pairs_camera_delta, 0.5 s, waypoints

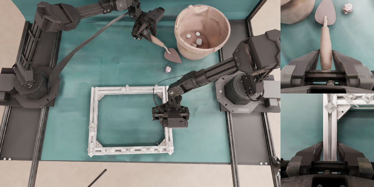R 123 143 873, 0 76 65, -100 1 -2, 30. L 59 -270 950, 47 55 69, -57 79 -24, 27. Camera 895, 1 -31 -95

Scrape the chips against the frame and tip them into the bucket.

R: position x=+0 y=+1 z=+0 rotation rx=+0.1 ry=+0.0 rz=-0.1 grip=-30 | L: position x=+2 y=+8 z=+3 rotation rx=-0.6 ry=+0.6 rz=+0.8 grip=-10
